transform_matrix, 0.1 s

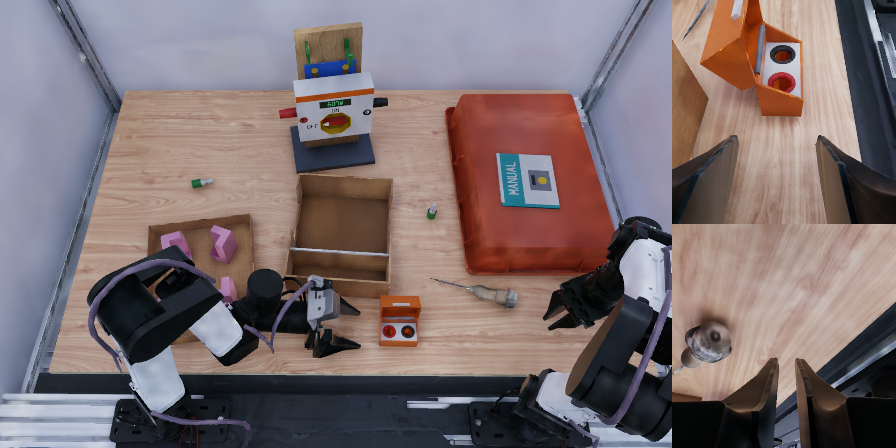R 165 -365 67, 1 8 -100, -93 -35 -4, 13. L 155 -8 43, 1 -98 -21, -100 -1 0, 57. Camera -164 10 947, 51 2 -86, 1 -100 -1
right matrix: 0.356 -0.935 0.014 0.165 -0.932 -0.353 0.083 -0.365 -0.072 -0.042 -0.996 0.067; gripper: 0.013
left matrix: 0.003 -1.000 0.014 0.155 -0.206 -0.014 -0.979 -0.008 0.979 0.000 -0.206 0.043; gripper: 0.057

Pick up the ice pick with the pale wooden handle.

right matrix: 0.586 -0.810 0.015 0.170 -0.809 -0.585 0.052 -0.364 -0.033 -0.043 -0.999 0.067; gripper: 0.014
left gripper: 0.058
